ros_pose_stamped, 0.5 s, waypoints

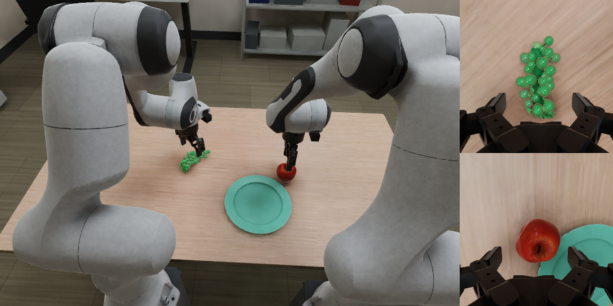R 492 -150 89, -19 0 -98, -98 -1 19, 85. L 534 225 72, -1 0 -100, -63 -78 1, 85. Camera -173 22 880, 65 4 -75, 8 -100 1
right_pose: {position: {x: 0.4924, y: -0.1497, z: 0.0886}, orientation: {x: 0.706, y: -0.702, z: -0.067, w: 0.064}}
right_gripper: {position: 0.0849}
left_pose: {position: {x: 0.5342, y: 0.2250, z: 0.0722}, orientation: {x: 0.942, y: -0.335, z: -0.006, w: 0.003}}
left_gripper: {position: 0.0849}

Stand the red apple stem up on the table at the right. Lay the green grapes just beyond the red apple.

right_pose: {position: {x: 0.4786, y: -0.1481, z: 0.0382}, orientation: {x: 0.706, y: -0.702, z: -0.067, w: 0.066}}
left_pose: {position: {x: 0.5421, y: 0.2234, z: 0.0184}, orientation: {x: 0.941, y: -0.339, z: 0.001, w: 0.000}}
